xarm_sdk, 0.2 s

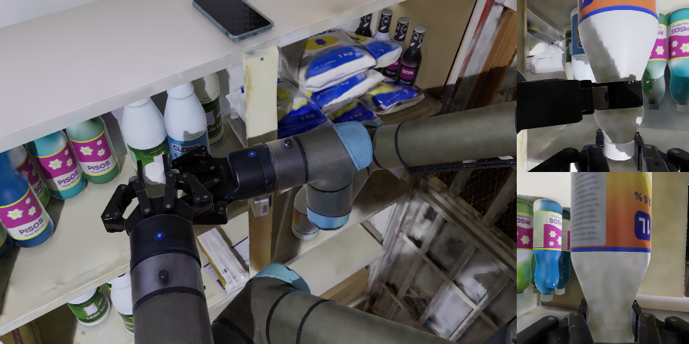R 445 347 204, 27 96 -7, -96 27 0, 44. L 449 339 257, 95 -31 -6, 31 95 0, 30. Camera 20 443 712, 57 -36 -74, -54 -84 0
right.set_servo_cartesian([444.5, 347.2, 204.1, 176.2, 86.1, -109.6])
right.set_gripper_position(422)
left.set_servo_cartesian([449.0, 338.5, 257.5, 179.6, 86.7, 161.4])
left.set_gripper_position(294)

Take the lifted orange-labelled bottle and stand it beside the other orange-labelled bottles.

right.set_servo_cartesian([444.8, 347.2, 204.2, 176.1, 86.0, -109.8])
right.set_gripper_position(39)
left.set_servo_cartesian([449.0, 338.4, 257.5, 179.6, 86.7, 161.4])
left.set_gripper_position(639)
